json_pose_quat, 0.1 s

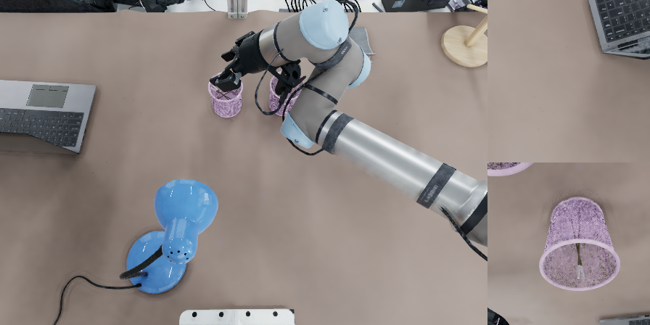R 658 33 162, 25 64 -73, -93 36 0, 71. L 415 809 227, 0 9 -100, -33 -94 -8, 87. Camera 188 -15 796, 34 -1 -94, -1 -100 1
{"right": {"position": [0.658, 0.033, 0.162], "rotation": [0.305, -0.526, 0.766, 0.209], "gripper": 0.071}, "left": {"position": [0.415, 0.809, 0.227], "rotation": [0.043, -0.985, 0.167, 0.006], "gripper": 0.087}}

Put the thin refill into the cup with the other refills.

{"right": {"position": [0.659, 0.030, 0.178], "rotation": [0.301, -0.527, 0.768, 0.207], "gripper": 0.088}, "left": {"gripper": 0.088}}
